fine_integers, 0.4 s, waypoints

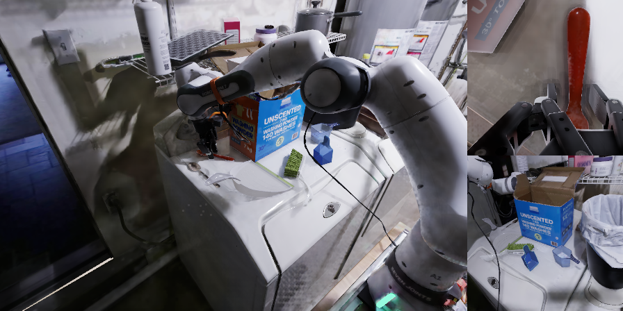R 692 126 13, -17 -18 -97, -61 79 -3, 42. Camera 17 517 567, 65 -48 -59, -58 -81 1
69169,12630,1331,9388,-27572,1628,4152

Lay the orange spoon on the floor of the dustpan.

69220,12695,1040,9515,-27611,1607,147
